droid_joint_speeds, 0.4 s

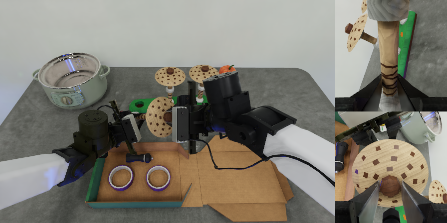R joints 28 89 75 -23 -20 -68, 383 -42 219, 49 64 -59, 77 0 64, 26. L joints -28 101 54 29 5 60, 445 51 139, 78 -52 -35, -55 -29 -78, 18. Camera 73 -34 605, 65 0 -76, 0 -100 0

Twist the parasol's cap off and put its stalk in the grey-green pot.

[-0.08, -0.18, 0.00, -0.21, -0.08, 0.31, 1.00, 0.00, -0.01, 0.00, 0.00, 0.01, 0.00, 1.00]
